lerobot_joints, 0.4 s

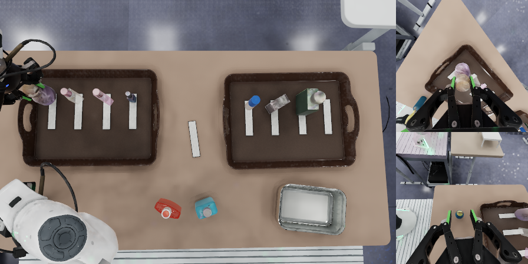R joints 58 51 12 -62 15 148 -37, 346 434 142, -1 70 -71, 100 0 -1, 57. L joints 9 19 -7 -100 1 119 -43, 648 429 113, 0 1 -100, 71 -70 -1, 42. Camera 465 13 854, 10 -3 -99, 0 -100 3
{"right_j1.pos": 58.1, "right_j2.pos": 50.7, "right_j3.pos": 12.5, "right_j4.pos": -61.5, "right_j5.pos": 14.9, "right_j6.pos": 148.3, "right_j7.pos": -36.8, "right_grip.pos": 64, "left_j1.pos": 8.9, "left_j2.pos": 18.7, "left_j3.pos": -7.5, "left_j4.pos": -99.5, "left_j5.pos": 0.6, "left_j6.pos": 118.8, "left_j7.pos": -43.4, "left_grip.pos": 47}

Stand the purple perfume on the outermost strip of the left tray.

{"right_j1.pos": 58.8, "right_j2.pos": 52.0, "right_j3.pos": 11.9, "right_j4.pos": -59.2, "right_j5.pos": 14.3, "right_j6.pos": 147.4, "right_j7.pos": -35.9, "right_grip.pos": 65, "left_j1.pos": 8.9, "left_j2.pos": 18.7, "left_j3.pos": -7.5, "left_j4.pos": -99.5, "left_j5.pos": 0.6, "left_j6.pos": 118.8, "left_j7.pos": -43.4, "left_grip.pos": 1}
